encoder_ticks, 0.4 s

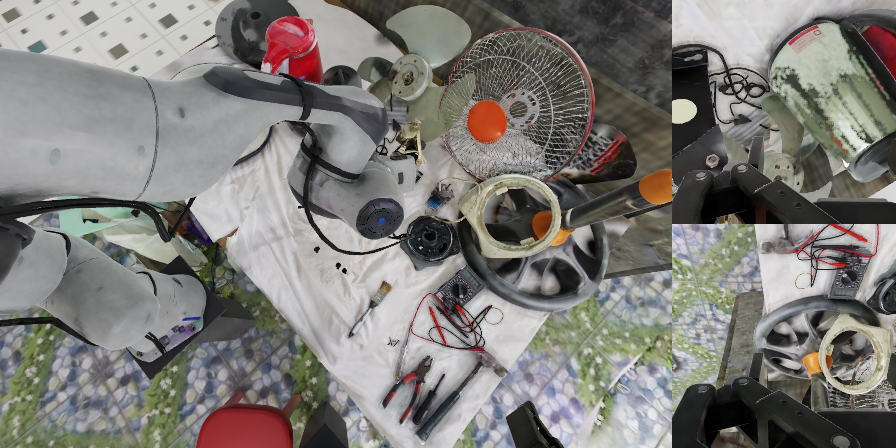R joints -4 -63 -9 -161 -2 127 -9, 348 -342 387, 48 1 -87, 3 100 3, 88. L joints 13 3 -36 -135 67 131 -80, 548 190 208, 48 53 -70, -25 85 47, 88. Camera 241 -52 875, 21 22 -95, 71 -70 0
2000,1328,1948,211,2025,3495,1949,88,2190,2078,1643,513,2815,3539,1133,88

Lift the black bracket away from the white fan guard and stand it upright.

2000,1328,1948,211,2025,3495,1949,88,2198,2121,1664,517,2981,3699,972,88
